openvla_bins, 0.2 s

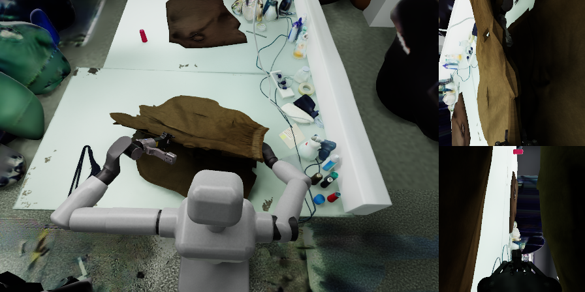R 138 -154 1425, -37 -76 54, -3 -57 -82, 0. L -244 -34 1168, 50 -18 85, -28 89 36, 20. Camera 1288, 2 -49 -87

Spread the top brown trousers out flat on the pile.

130 128 127 128 128 128 0 128 128 129 128 128 128 0
